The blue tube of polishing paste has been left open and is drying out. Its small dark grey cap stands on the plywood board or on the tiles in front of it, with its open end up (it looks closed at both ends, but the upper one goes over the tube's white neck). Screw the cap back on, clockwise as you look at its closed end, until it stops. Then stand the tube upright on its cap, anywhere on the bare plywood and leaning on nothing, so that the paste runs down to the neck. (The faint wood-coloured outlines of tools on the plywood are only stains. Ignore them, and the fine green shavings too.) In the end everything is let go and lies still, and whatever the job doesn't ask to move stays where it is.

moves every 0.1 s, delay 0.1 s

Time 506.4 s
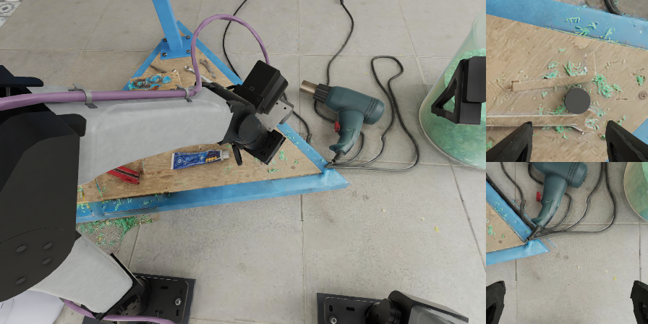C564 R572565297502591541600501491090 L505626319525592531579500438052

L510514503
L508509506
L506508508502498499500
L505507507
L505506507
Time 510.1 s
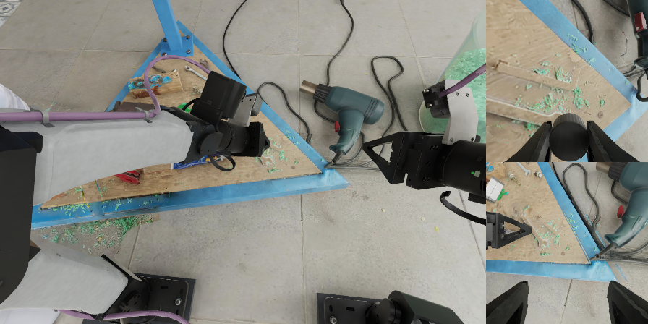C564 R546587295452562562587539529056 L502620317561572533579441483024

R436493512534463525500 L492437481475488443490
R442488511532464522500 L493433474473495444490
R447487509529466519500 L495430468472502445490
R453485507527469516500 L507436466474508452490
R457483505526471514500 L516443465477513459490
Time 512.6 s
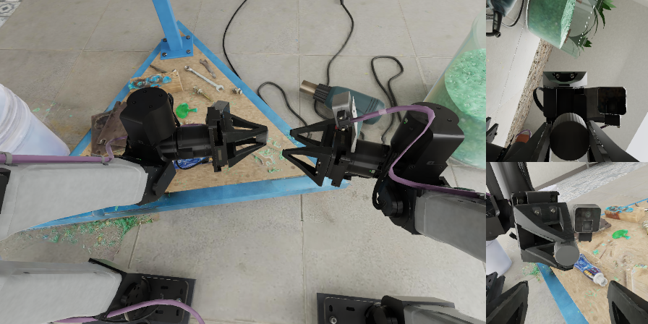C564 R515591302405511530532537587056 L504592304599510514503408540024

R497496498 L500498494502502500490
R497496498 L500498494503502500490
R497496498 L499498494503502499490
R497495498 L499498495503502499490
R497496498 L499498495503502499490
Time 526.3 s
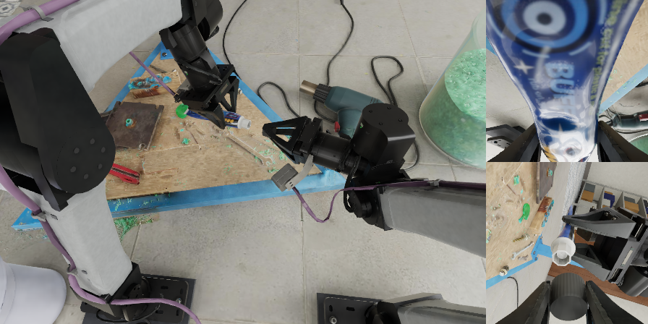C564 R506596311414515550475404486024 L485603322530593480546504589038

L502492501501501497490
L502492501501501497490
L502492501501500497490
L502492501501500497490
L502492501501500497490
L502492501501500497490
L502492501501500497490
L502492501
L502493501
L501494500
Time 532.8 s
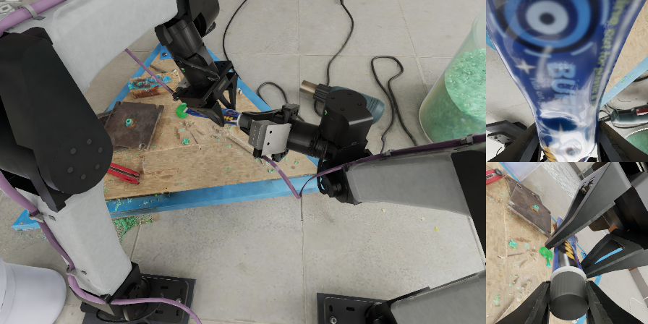C564 R495597319412515544522430568024 L485601322533592480546503589038

R496501503431510534500
R496501503431510534500
R496501503431510534500
R496500503432510534500
R497500503431510534500
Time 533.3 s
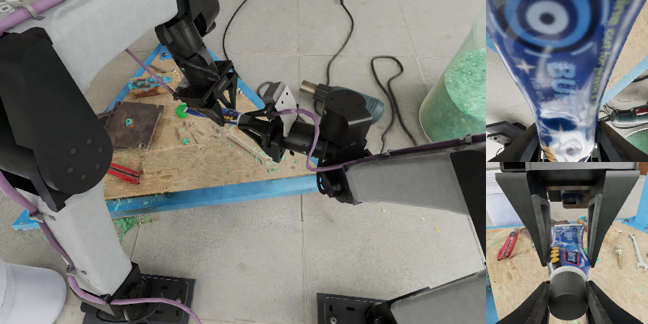C564 R495598319411516543545512589024 L485601322533593481546502589038

R497500503449508525500
R497501503466505516500
R497501503481503509500
R497501503489502505500
R497501503493502503500
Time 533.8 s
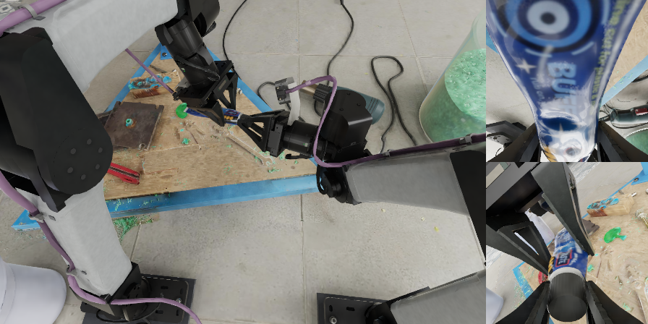C564 R495599319410516542542562567024 L485601322533593481546503589038

R497501503496501502500
R497501503497501501500
R497501503
R497501503
R497501503
R497501503
R497501503
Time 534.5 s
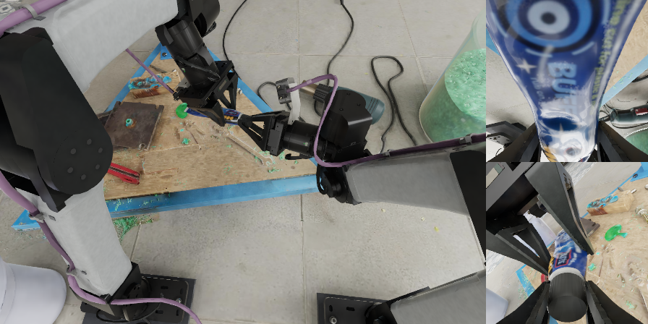C564 R495599319410516542541564565024 L485601322533593481546502589038

R497501503
R497500502
R497500502 L501499498
R497500502 L501499498
R497500501 L501499498
R498500501 L501499498
R498499501 L501499498
R497500501 L501499498
R498500501 L501499498
R498499501 L501499498
R498499501 L501499498
R500499500481503510500 L501499498
R502499499462506519500 L501499498
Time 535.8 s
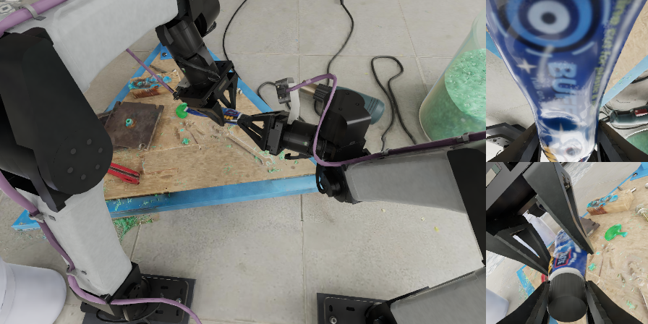C564 R494599319410516541541566563024 L485601322532593481546502589038

R502499499446508527500 L501499499
R502500500437509531500
R502500500433510533500
R502500500432510533500
R502500500431511533500
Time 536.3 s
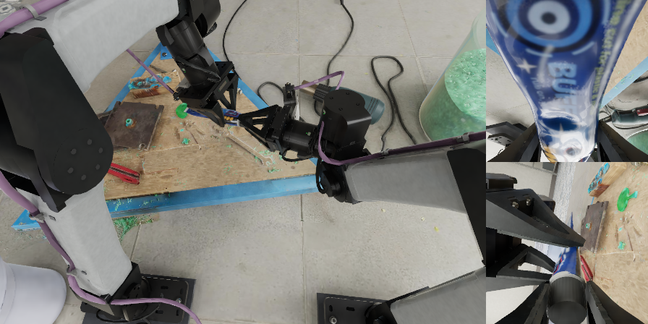C564 R494599319409514540515599500025 L485601322532593480547503588038

R502500500430511534500 L501499502
R502500500449508524500 L500500503
R502500500467506516500 L500500503
R502500500483504508500 L500500504
R502499500491502504500 L500500504
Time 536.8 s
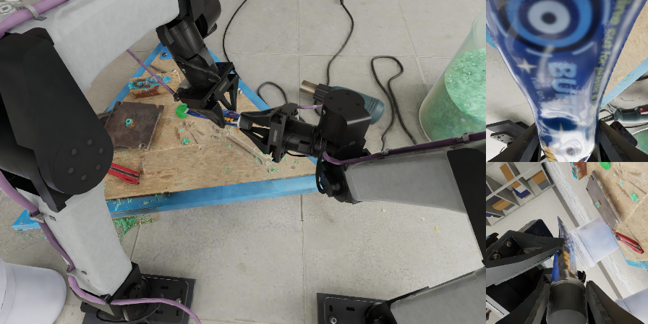C564 R494600318409513540489584447025 L485601321532592479547503588038

R502499500496502502500 L500500504
R502499500 L500500504
R502499500 L500500504
R502499500 L500500504
R502499500 L500500504
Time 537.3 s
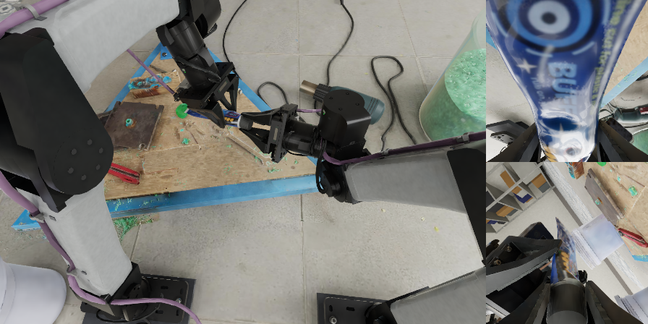C564 R494600318409513540486580442024 L485601321532592479547503588038

R502499500 L500500504
R502499500 L500500504
R502499500 L499500503
L499501503
R502500499 L499501502
R501499499 L499501502
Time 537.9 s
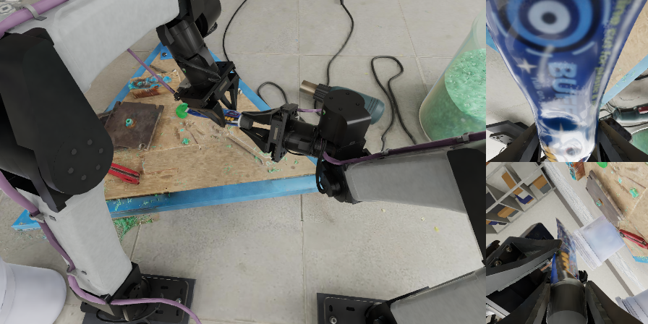C564 R494600318410513541485580442024 L486601321533592480547502588038

R501499498 L499501502
R501499498 L499501502
R501500498 L499501502
L499501502
L499501502
L499501502
L499501502
R501499499501499500527 L498501502
R501499499501499500527 L498501502
R500499499501499500515 L496501502
L493502501
L492503501500500504490
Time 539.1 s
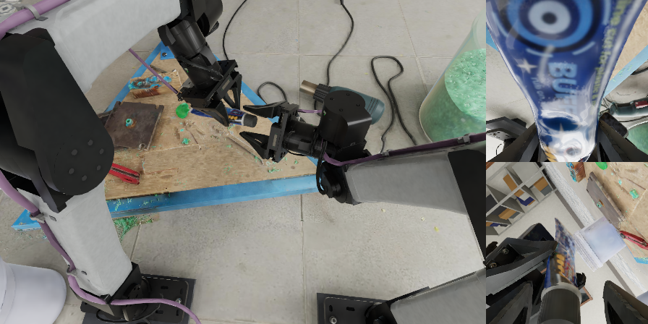C564 R494600318410513542484580442050 L488600322536591480547501588038

L491503501500500504490
R509498495501499500520 L491503501500500504490
R517497491501499500520 L491504500500500504490
R524495486501499500511 L490504500500500504490
R528493486 L490504500500500504490
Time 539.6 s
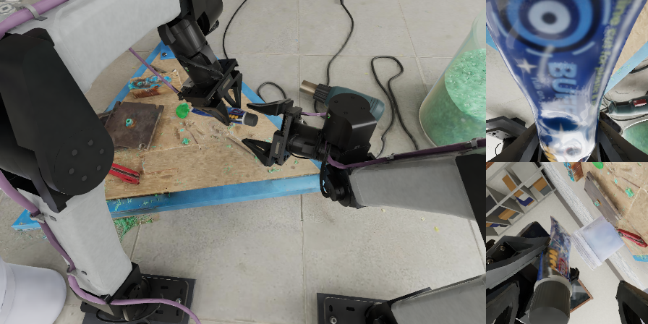C564 R498599316411513543484579441070 L488600322536591481547500588038

R528494485502498499500 L488504502507506507490
R527496484502497499500 L486504504515512509490
R519499486501496499500 L483505507528522514490
R511501489501496499500 L480503510539529518490
R503502493500497498500 L479502516548533522490
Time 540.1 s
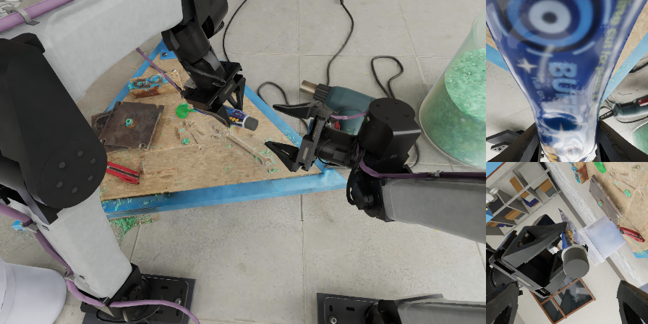C564 R508596312411512544482580443070 L488601321530595492560488579038

R501502497500499498500 L479502523553534524490
R503500501500501498500 L480504528556531527490
R504500504500503498500 L482504533559529528490
R506500507499504498500 L484502536561524530490
R507499509500506498500 L487497538563520530490
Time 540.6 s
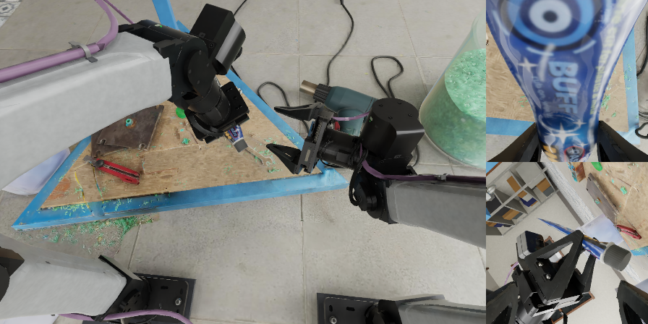C564 R509596312411513544483579442070 L486607317514592537591473532038

R511497509500506498500 L489492538561513528490
R515495509500506498500 L490487537560507526490
R519494508500506499500 L490482535556500522490
R519495507500506499500 L489478531553496519490
R517496506500505498500 L488478528547491515490
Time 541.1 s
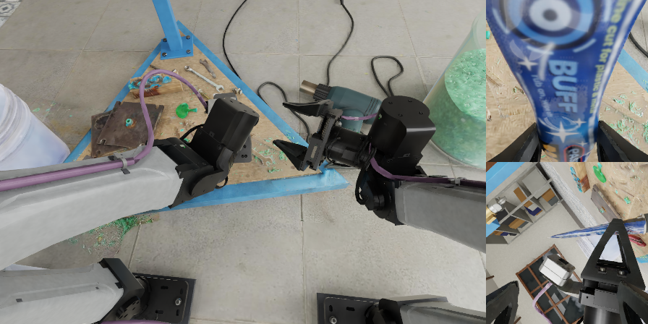C564 R514595314415514550479579442070 L486615321506561579600492498038

R516497504499505498500 L486481522542488513490
R513498503499504498500 L484479517535487509490
R511498503500503498500 L483476513529486505490
R507500503 L482473511522487502490
R504500503 L482476508516488500490
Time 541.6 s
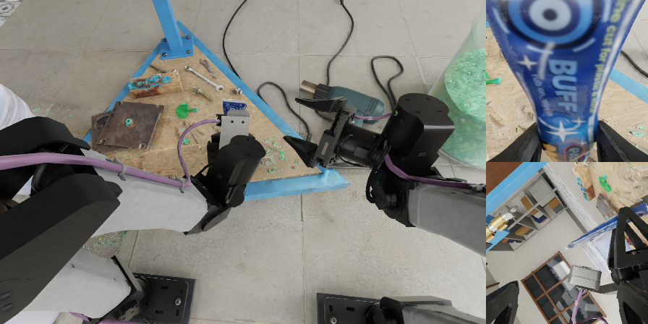C564 R518594314417515554477578442070 L487617325500536593600505498038

R503500502 L480483504511489501490
R503499503 L480490502508490502490
R503499503 L480494501506491503490
R503499503 L480496500505491504490
R503499503 L480498500504491504490
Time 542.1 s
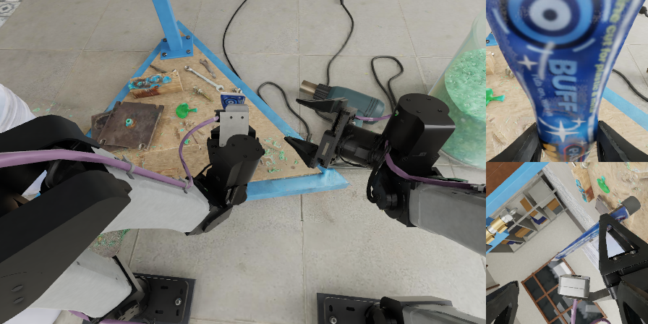C564 R518594314417516554477578441070 L488612327499528596600502501038

R503499503 L480498500504491504490
R503498503 L480499500503491504490
R502498502 L480499500503491504490
R501498502 L481499500503491504490
R500497502 L480499500503491504490
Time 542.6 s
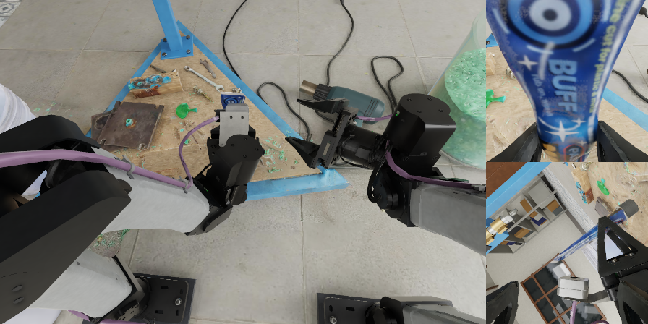C564 R518595314418516554477578442070 L488612327499528596600502501038

R500497502 L480499500503491504490
R500497502 L481499500503491504490
R500497502 L481499500503491504490
R500497502 L481508500503491504490
R500497502 L481516500503491504490
R500497502 L481522500503491504490
R500497502 L480521499504492503490
R500497502 L481514500506492501490
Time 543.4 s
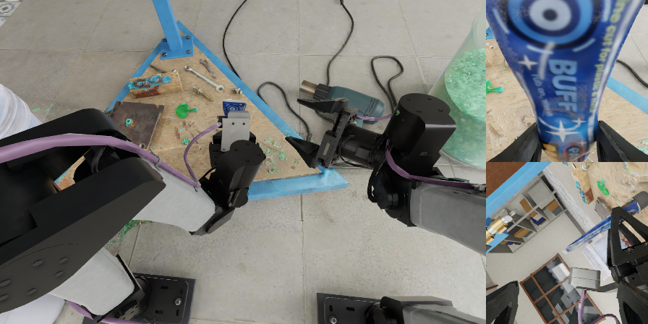C564 R518594315418516554478579442070 L487620326498530595600505501038

R500498501 L482509501507492500490
L483503501506492500490
L482502500505492502490
L481504499503492504490
L481507498502492505490
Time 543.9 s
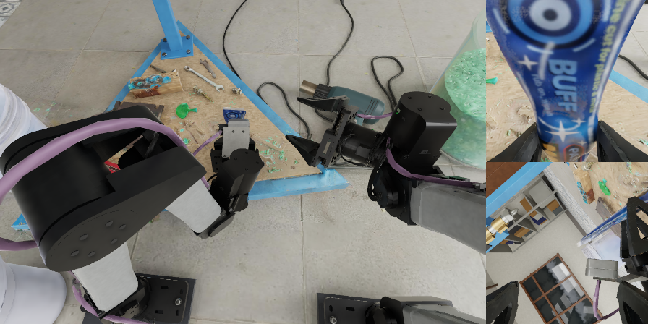C564 R518594315418516554478579443070 L487623327498527596600502502038

L480508497501493506490
L480510497500493506490
L480510497499493506490
L480510497499493507490
L480510496499493507490
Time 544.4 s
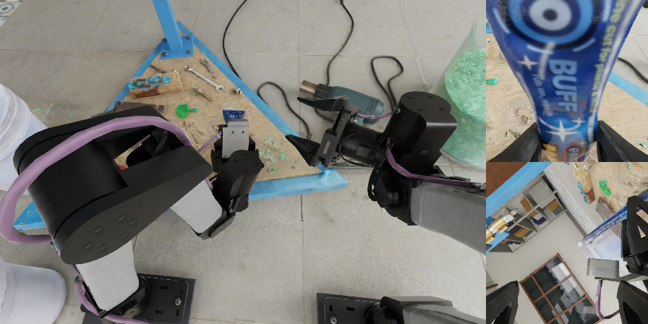C564 R518594315418516555478579443070 L487623327498526597600502502038

L480510496499493507490
L480510496499493507490
L480510496499493507490
L480510497499493507490
L480510497499493507490
L480510496499493507490
L480509496499493507490
L480510496499493507490
L480510496499493507490
L480510496499493507490
L500500500500500500490
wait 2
L498500500
L497500500
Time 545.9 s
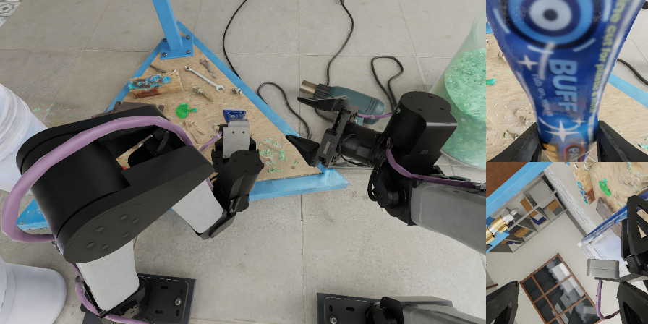C564 R518594315418516555478579443070 L488623327498526597600501502038

L497500500
L497502499500499502490
L497505499500499504490
L496507499500499505490
L496508498500499506490
L495509498499499506490
L494510498499499507490
L494510498498498506490
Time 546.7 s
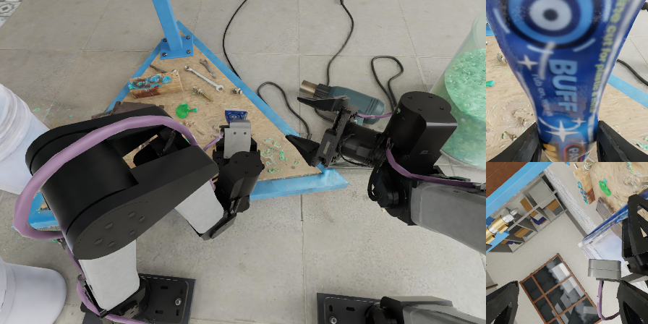C564 R518594315418516555478579443070 L488623327499524597600502501038

L494510498498498506490
L493510498498498506490
L493510498498498506490
L493510498498498506490
L493510498498498505490
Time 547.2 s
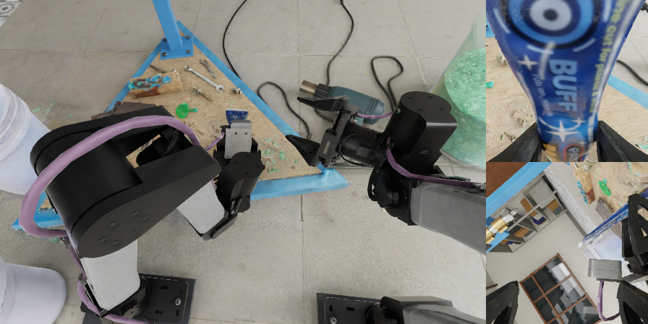C564 R518594315418516555478579443070 L489623327499524597600503501038

L493510498497498505490
L493510498497498505490
L493510498497498505490
L493510497497498506490
L492510497497498506490
L493510497497498505490
L493510497497498505490
L493510497497498505540
L493510497497499505540
L493510498498499505538
L494503499500498503506
L493500500501498502500
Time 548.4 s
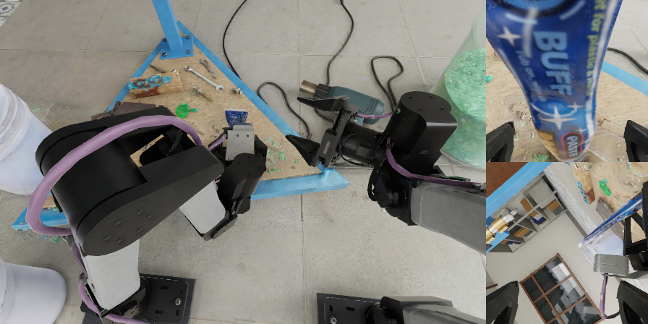C564 R518594315418516555478579443070 L489627326499528596600507499080

L494497500502497501500
L494496501502497500500
L494496501502497500500
L494487492502497500500
L494477483503497500500
L494457470504497499500
